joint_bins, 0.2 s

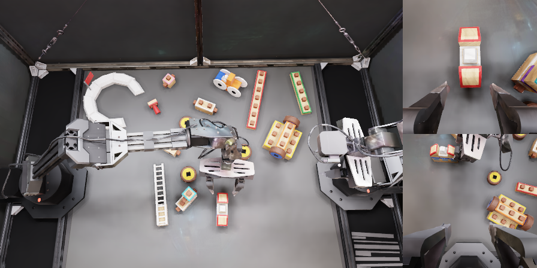R joints 4 -50 39 -3 76 4, 0 -290 239, -1 44 -90, 100 1 0, 51. L joints 7 44 -29 -26 81 -75, -42 -61 66, -44 2 -90, 9 100 -2, 55. Camera -146 0 925, 31 0 -95, -3 -100 -1

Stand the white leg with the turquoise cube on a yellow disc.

128 128 128 128 128 128 235 124 121 133 135 126 145 253
